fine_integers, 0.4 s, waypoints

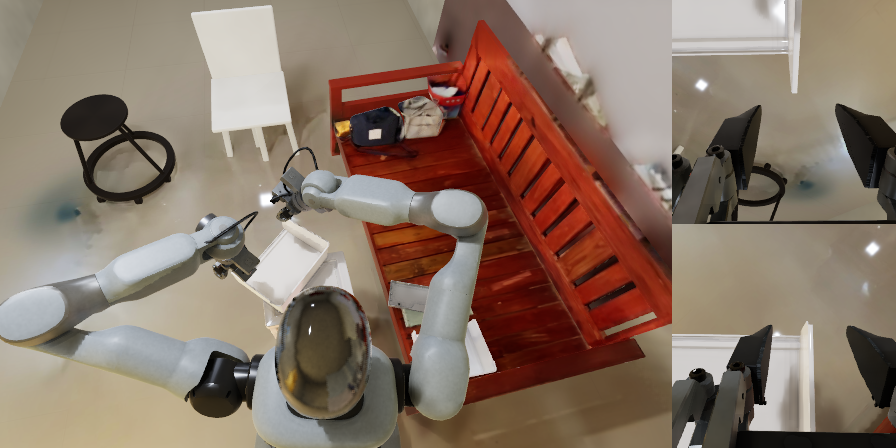R 536 166 515, 28 45 -85, 84 -54 -1, 51. L 330 301 518, 14 21 -97, -84 54 0, 51. Camera -92 -18 1522, 50 1 -86, 3 -100 1
53574,16573,51487,-24479,-13322,-6950,5098,32979,30148,51759,-13933,25622,1718,5087

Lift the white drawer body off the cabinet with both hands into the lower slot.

53971,16253,51377,-24569,-13316,-6965,4980,32991,30151,51772,-13909,25627,1711,4988
